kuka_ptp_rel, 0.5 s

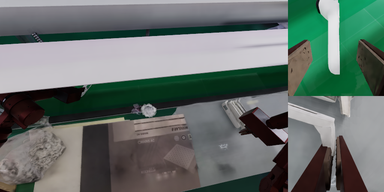R joints 120 -70 -50 -116 14 133 30, 316 -540 50, 0 -1 -100, -89 -45 0, 2. L joints 31 81 -44 -86 -24 66 -12, 644 199 54, 52 -37 -77, -58 -82 0, 45. Base. Head -10 64. Camera 273 -14 655, 42 -15 -89, -17 -98 8

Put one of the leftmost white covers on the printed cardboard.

R: PTP_REL {A1 2.07, A2 3.77, A3 -1.03, A4 -1.52, A5 4.00, A6 4.53, A7 3.94}
R: GRIP(0.0)
L: GRIP(44.5)
